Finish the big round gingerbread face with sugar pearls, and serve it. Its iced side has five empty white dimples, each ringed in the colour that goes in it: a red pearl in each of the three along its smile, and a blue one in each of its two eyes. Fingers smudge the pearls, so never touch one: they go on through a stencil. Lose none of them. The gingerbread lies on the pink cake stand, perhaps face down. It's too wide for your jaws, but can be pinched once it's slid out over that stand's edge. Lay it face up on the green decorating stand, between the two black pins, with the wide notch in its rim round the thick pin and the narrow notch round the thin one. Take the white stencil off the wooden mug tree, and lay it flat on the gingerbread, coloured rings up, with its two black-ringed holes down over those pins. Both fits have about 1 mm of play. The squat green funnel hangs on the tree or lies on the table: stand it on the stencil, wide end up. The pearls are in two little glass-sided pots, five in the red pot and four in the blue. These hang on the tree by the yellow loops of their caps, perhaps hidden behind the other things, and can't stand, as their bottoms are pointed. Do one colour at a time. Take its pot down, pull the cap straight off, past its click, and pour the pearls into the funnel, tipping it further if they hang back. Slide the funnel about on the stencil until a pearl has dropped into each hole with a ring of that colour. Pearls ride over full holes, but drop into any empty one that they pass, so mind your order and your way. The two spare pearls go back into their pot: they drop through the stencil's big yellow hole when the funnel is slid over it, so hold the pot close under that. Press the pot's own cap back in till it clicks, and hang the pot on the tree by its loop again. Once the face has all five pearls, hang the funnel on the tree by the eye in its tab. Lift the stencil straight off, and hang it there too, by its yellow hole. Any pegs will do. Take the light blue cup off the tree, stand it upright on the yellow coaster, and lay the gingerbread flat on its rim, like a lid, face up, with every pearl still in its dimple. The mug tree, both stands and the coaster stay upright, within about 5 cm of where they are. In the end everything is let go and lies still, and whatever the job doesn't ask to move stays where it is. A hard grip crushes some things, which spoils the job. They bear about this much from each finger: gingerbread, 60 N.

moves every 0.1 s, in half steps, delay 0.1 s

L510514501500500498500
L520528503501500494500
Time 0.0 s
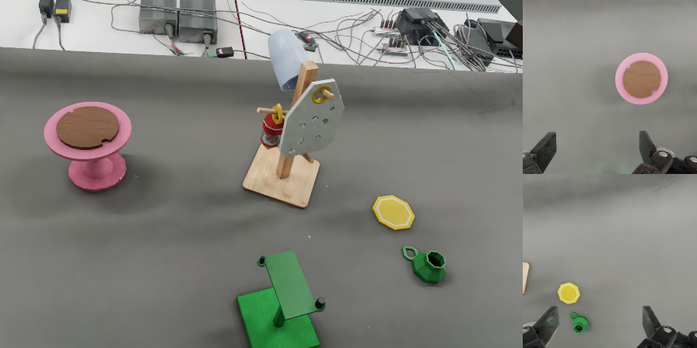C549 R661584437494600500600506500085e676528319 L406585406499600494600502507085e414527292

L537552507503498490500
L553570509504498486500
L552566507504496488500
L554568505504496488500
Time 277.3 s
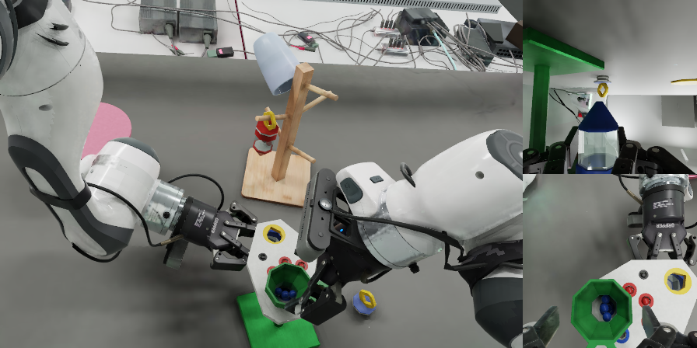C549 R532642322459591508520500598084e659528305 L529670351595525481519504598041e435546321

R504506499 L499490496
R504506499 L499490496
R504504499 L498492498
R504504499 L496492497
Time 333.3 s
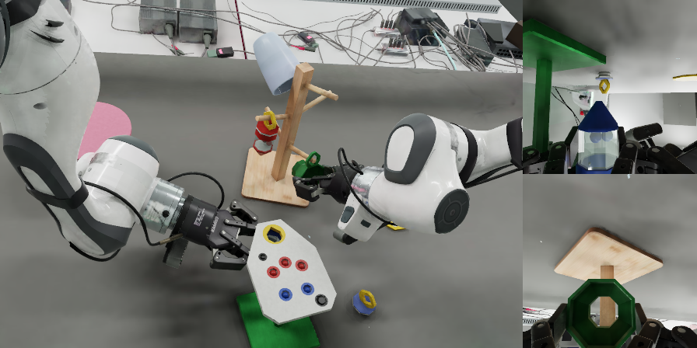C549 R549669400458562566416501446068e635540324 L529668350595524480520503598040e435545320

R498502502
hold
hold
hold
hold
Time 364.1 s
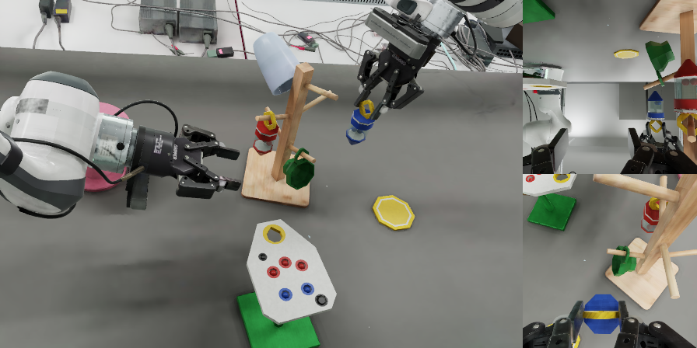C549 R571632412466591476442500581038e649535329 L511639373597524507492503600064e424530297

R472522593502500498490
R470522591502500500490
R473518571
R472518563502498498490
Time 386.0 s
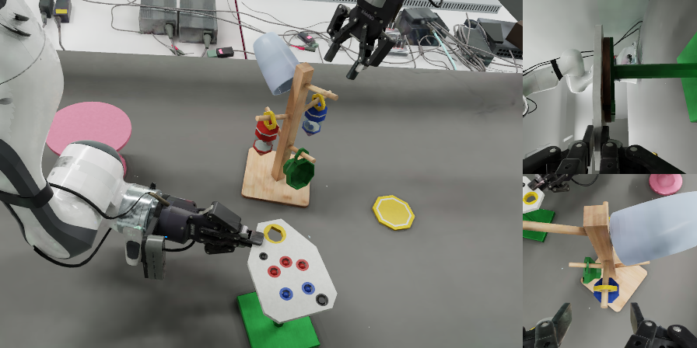C549 R556622428468592475445503584063e637548342 L522655347598499480501600499009e428545322

L496480499
L496482499
L494482499
L494484499
L494484499
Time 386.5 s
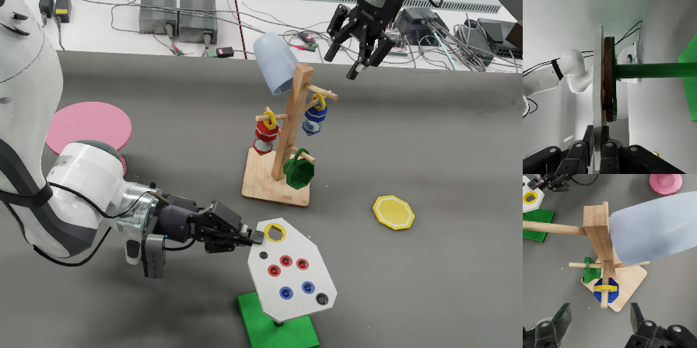C549 R556622428468592475445503584063e637548342 L522654348598499480501600499009e428545322

L494486499
L494490497
L497498494
L499502490
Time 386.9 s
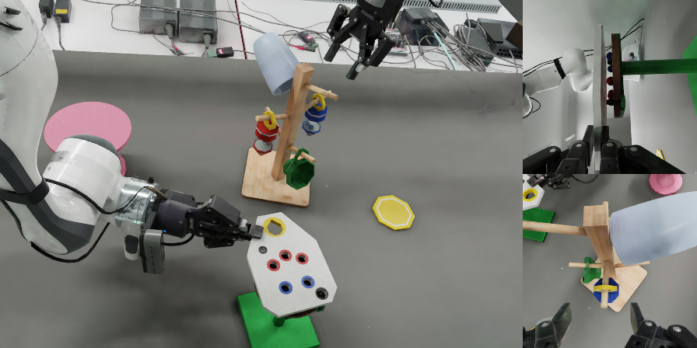C549 R556622428468592475445503584063e637548342 L521652349598499480502600500009e427544320

L503506490
L505506493
L504504497
L504504499
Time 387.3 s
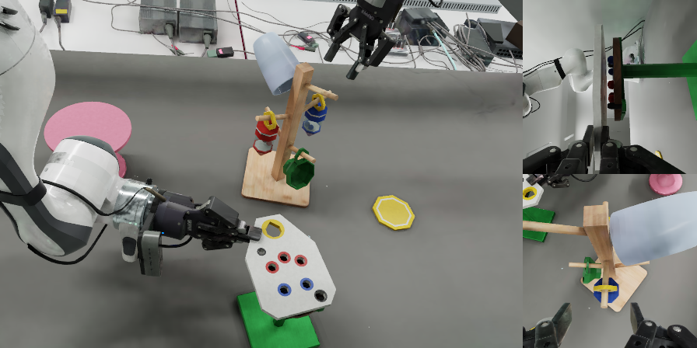C549 R556622428468592475445503584063e637548342 L521652348598499480501600499009e427543320

L504504499
L504504501
L504504501
L502504500
L502504500
L502504502
L502504500
L502504500
L502504500
L502504502
L502504502
L502504502
L502504502
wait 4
L500488502
L500474500
L500458502502500500491
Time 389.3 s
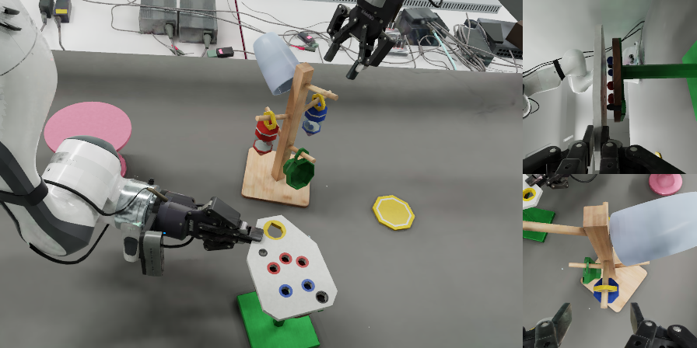C549 R556621428468592475445503584063e637548342 L522652348598499480501600499009e427543320

L500444502
L507426511515498506491
L512414520529494512491
L519404537546490522491
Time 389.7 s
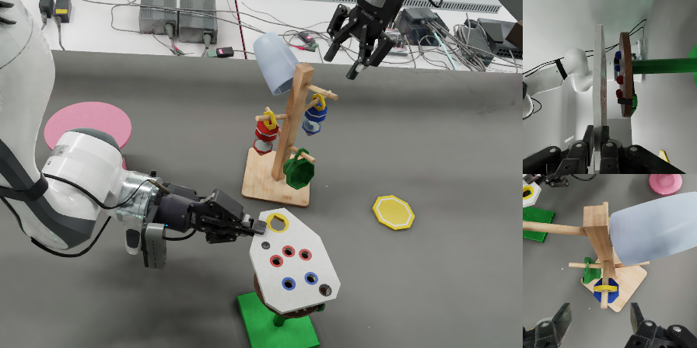C549 R556621428468592475445503584063e637548342 L522649349598499480501600500009e427542318

L528396550559484528491
L535390555567482531491
L541388556573482532491
L549394555575482530491
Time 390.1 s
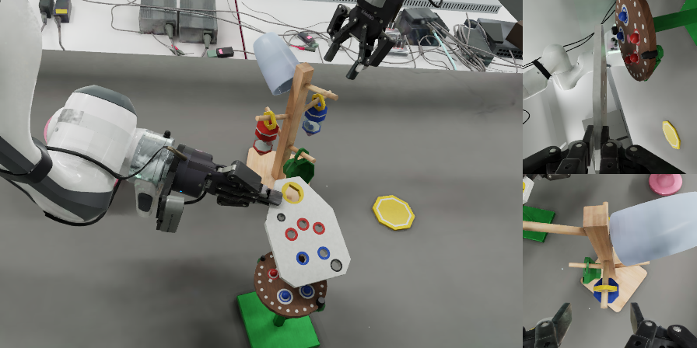C549 R556621428468592475445503584063e637548342 L528636359597519487485595529009e427532300

L555400558577482528491
L557412558575484528491
L559420560575484530491
L553434561573486532491
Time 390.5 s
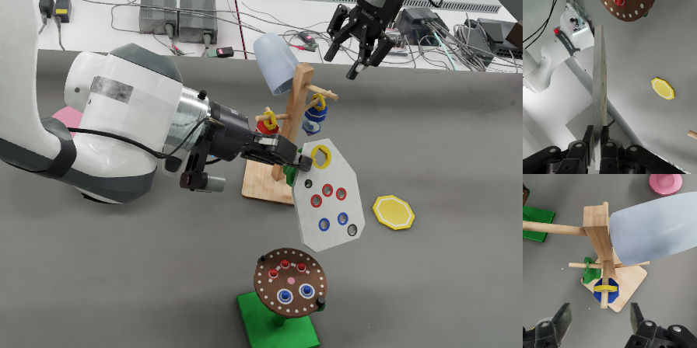C549 R556621428468592475445503584063e637548342 L536624366593536502469577556009e427527285

L548444563573486532491
L542454562571488531491
L538462563568488533491
L532478561557490530491
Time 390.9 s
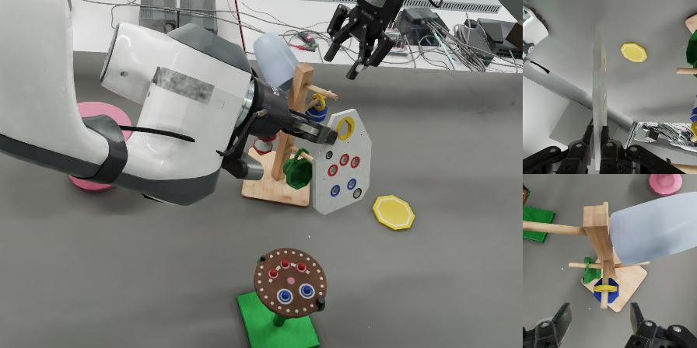C549 R556621428468592475445503584063e637548342 L545615375585547524453545576009e430526281

L529492558545492524491
L515506556532496518491
L501514557521496513491
L489516553513496508491
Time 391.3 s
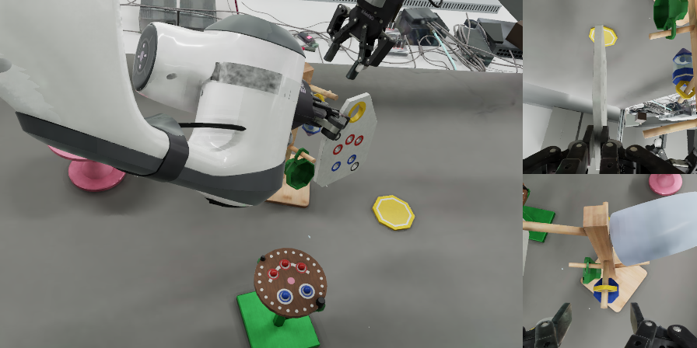C549 R556621428468592475445503584063e637548342 L549611382577550541446515583009e434528285

L481516550507498505491
L478514544506498503491
L476512541
L484508532
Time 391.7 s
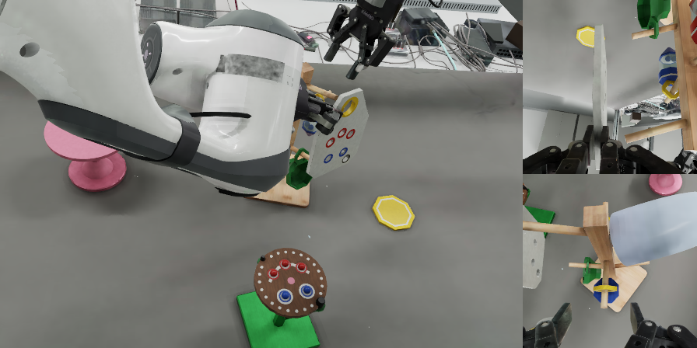C549 R556621428468592475445503584063e637548342 L547614387575550543444512582009e435529289

L489502523
L496500518
L496498514506502501491
L498498514506502501491
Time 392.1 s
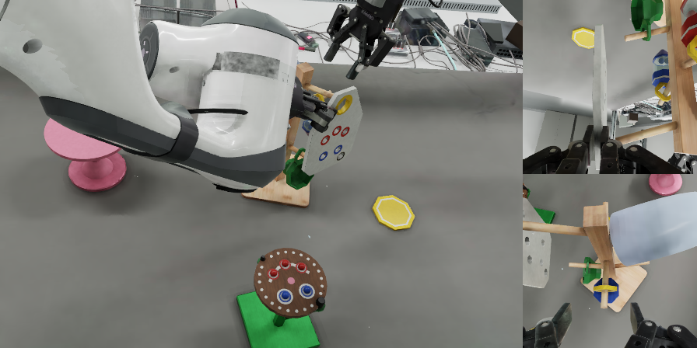C549 R556621428468592475445503584063e637548342 L545615389574551544443512582009e435530290

L496498514
L496500512
L499500510
L499500504
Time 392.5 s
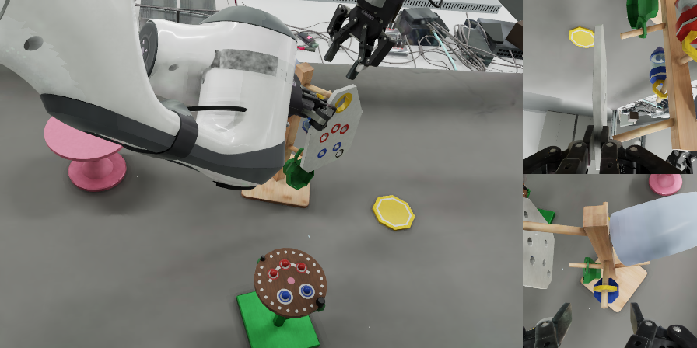C549 R556621428468592475445503584063e637548342 L545615391574550544444510582009e435530290

hold
hold
hold
hold
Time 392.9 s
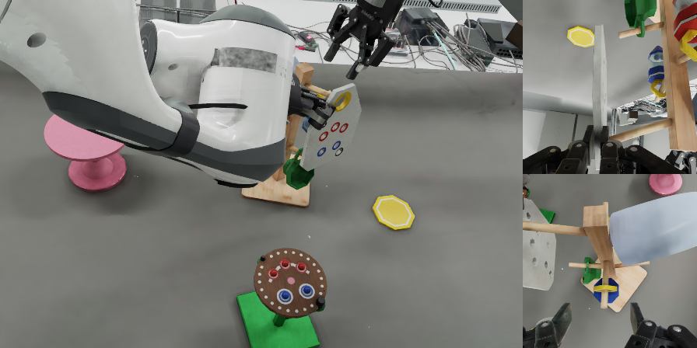C549 R556621428468592475445503584063e637548342 L545615391574550545444510582009e435530291

L500500498
hold
L498500500
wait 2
L498500502
L498500502
L497502504
L496502503
L496502503
L496502503
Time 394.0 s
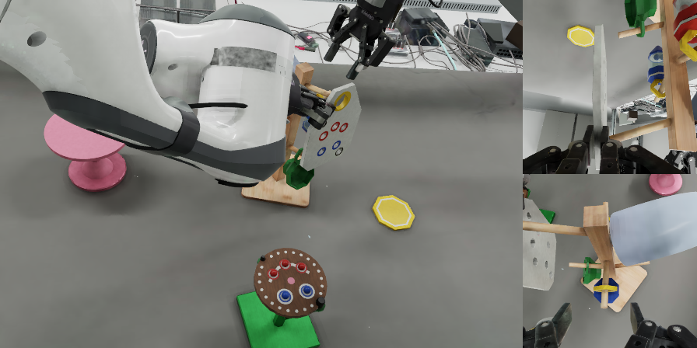C549 R556621428468592475445503584063e637548342 L545615391574550545444510582009e435530291

L497502504
L497502504
L497504504
L497504504
L497504504
L496504503
L496506503
L496506503
L497506504
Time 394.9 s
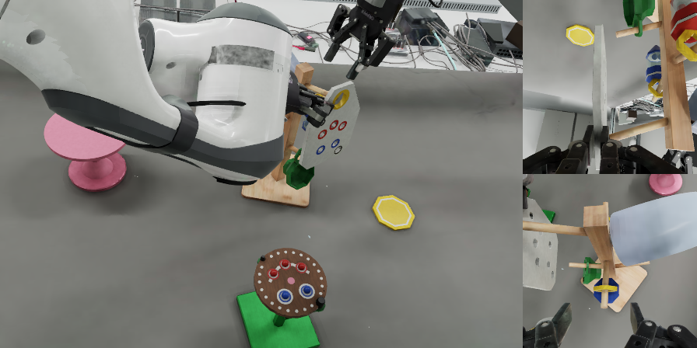C549 R556621428468592475445503584063e637548342 L544615392574549545444510582009e435530291

L497506504
L497504504
L497504504
L497504504
L497504504
L496504503
L496504503
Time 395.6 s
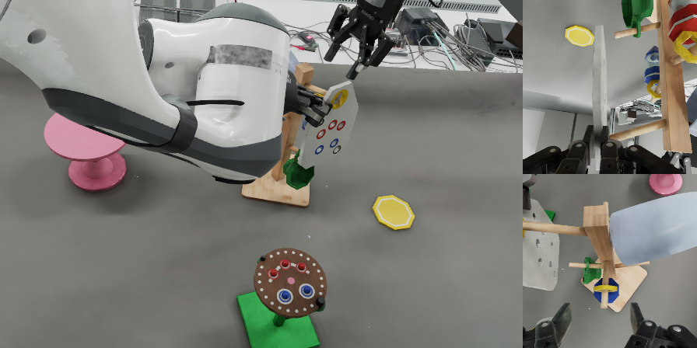C549 R556621428468592475445503584063e637548342 L544615393574549545444510582009e435530292

L497504504
hold
L498502502
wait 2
L498502502
hold
L498502502
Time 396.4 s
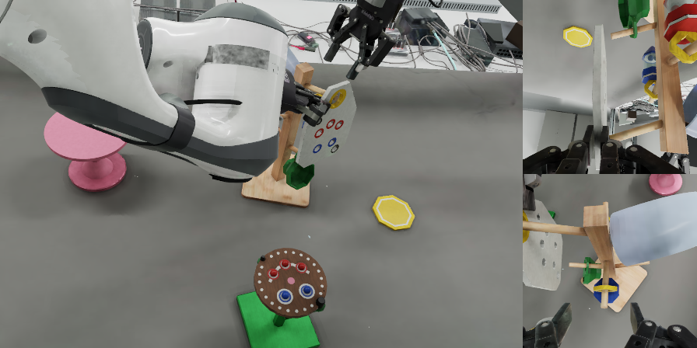C549 R556621428468592475445503584063e637548342 L543616394574550545444509582009e435530292

L498502502
L498502502
hold
L498500502
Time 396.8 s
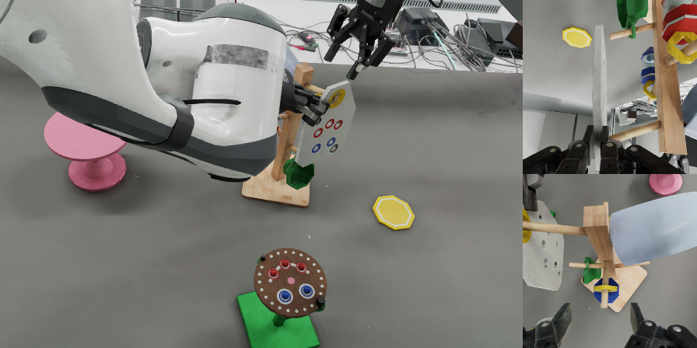C549 R556621428468592475445503584063e637548342 L543616394574550545444509583009e435530292

L498500502
hold
L498502500
L498502500
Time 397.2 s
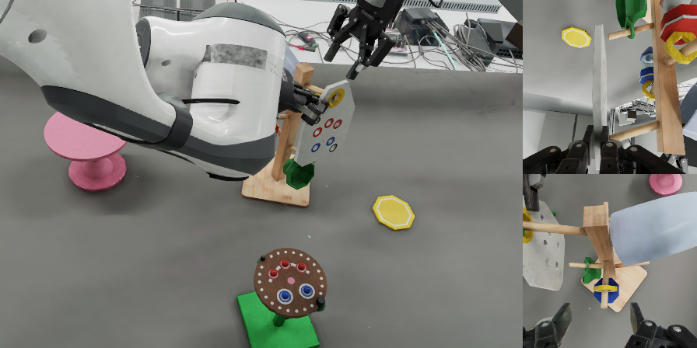C549 R556621428468592475445503584063e637548342 L543616395574550545444509583009e435530292

L498502502
hold
hold
hold
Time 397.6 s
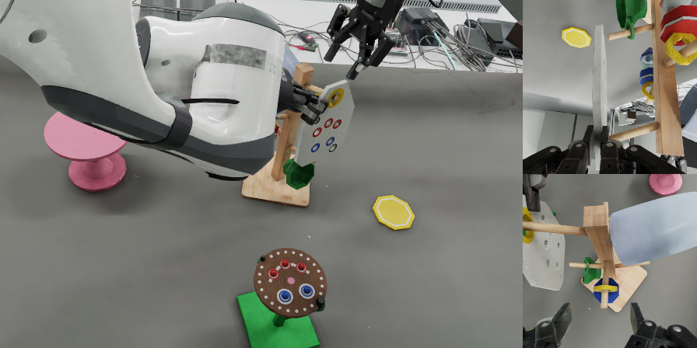C549 R556621428468592475445503584063e637548342 L543616395574550545444510582009e435530293

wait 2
R498496500496506503500 L496502503
R498494498489512507500 L493504509
R496486497478524513500 L488506513
R496482499469534518500 L488508515
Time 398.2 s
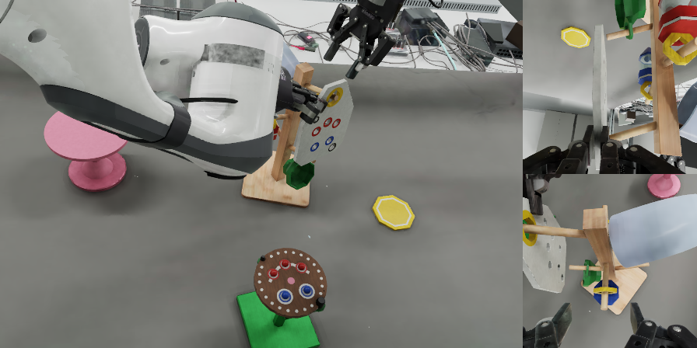C549 R555621428465590474447504585063e637548342 L542616396574550545444510582009e435530293

R494480499463544521500 L488510515
R494482497461548523500 L488510513
R491484493458550525500 L491510511
R489486489456550527500 L493512509
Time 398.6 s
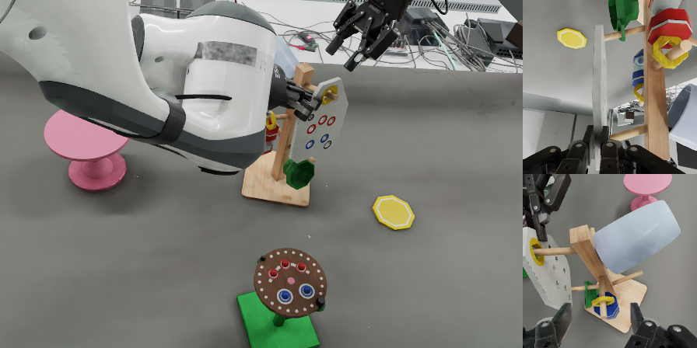C549 R554618430449580468463514592063e640548345 L540618398574550545444510582009e435531294

R488486486456552529508 L495510505
R488486486458554529508 L498506502
R490486487460554529512
R490486485460554531505
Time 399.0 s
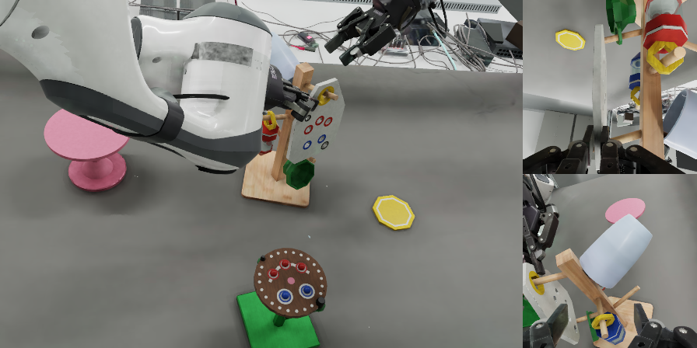C549 R552617432430563467482529594070e642547346 L540619399574550544444511582009e435531295

R490488483458554531509 L500498500502502500525
R492490481458554531505 L500498500502502500525
R491496479456554529508 L500500500502502500525
R487500476456552527505 L498500500502500500514
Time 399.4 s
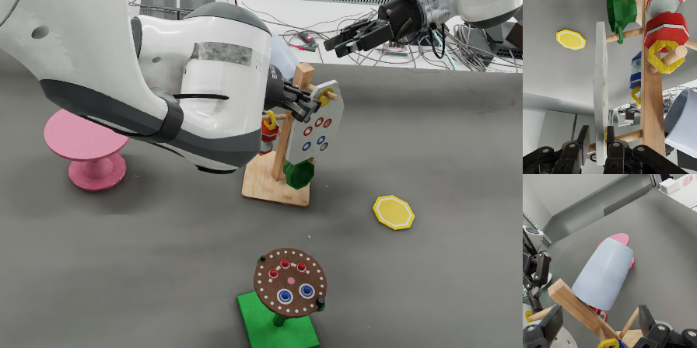C549 R548615434413543477499545589079e645544344 L540619399575550544444511582025e435531295

R478506471456548525506
R472510468456546525500
R462516465457542521500 L487494492
R458522464457538519500 L474486484
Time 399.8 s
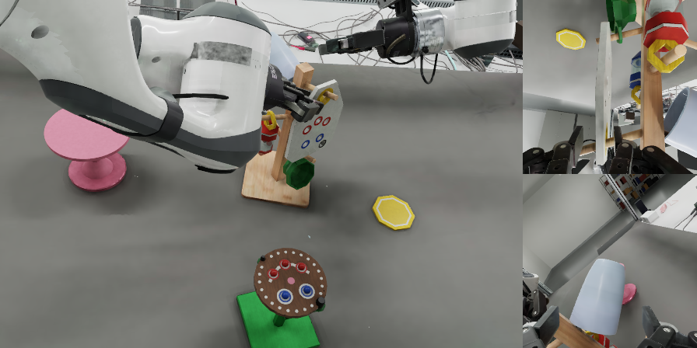C549 R544615435404526491509560580084e646543342 L540619399575550544445511583034e435531295

R454524464462532513500 L461476475
R450526465466526510500 L448466465
R452524469475518503500 L436456453
R451524475484510498500 L427450444
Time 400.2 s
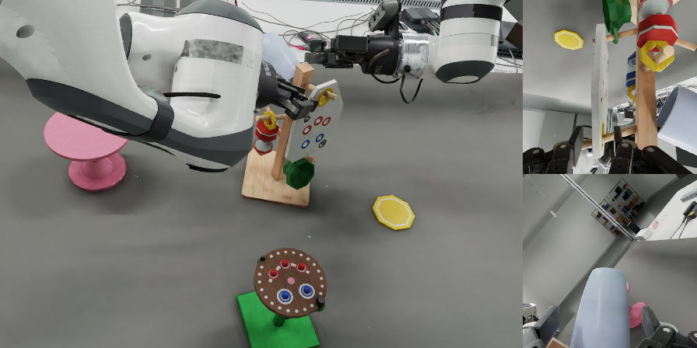C549 R536617434401513504512573567085e645543341 L537618399575549545444509583034e433530293

R466524481489506494500 L427452442
R479522487491504495500 L431456443
R489520491491504495500 L450470453
R493518493491504495500 L466482465
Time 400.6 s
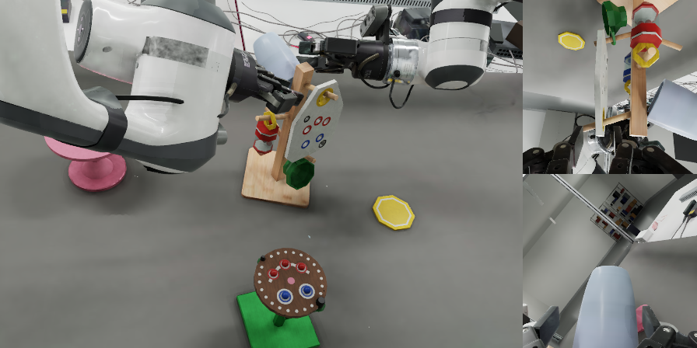C549 R531618431401511506513576564085e643543340 L528611394575549545445509583034e428526282

R493518491493502493500 L479492475
R493518491493502493500 L488496482
R491516489495502495500 L490496487
R493512489497500496500 L491494489
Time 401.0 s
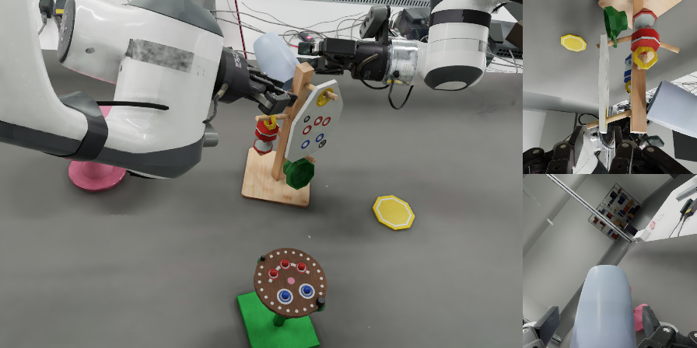C549 R531619432401513507514577562085e643543340 L526610392575549545445509583034e427525278

R497506492 L491494489
R501502496 L493494491
L495494493
R504500501 L496496497
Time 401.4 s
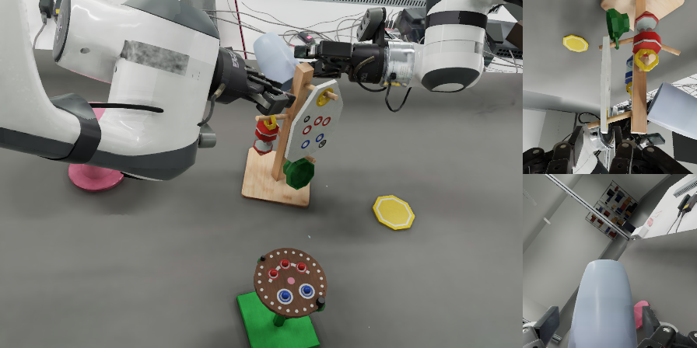C549 R530620430401514507516578561085e642543340 L525609390575549545444510582034e426525276

R504500501
R504500501
R504500501 L502502502
R504500501 L502502502
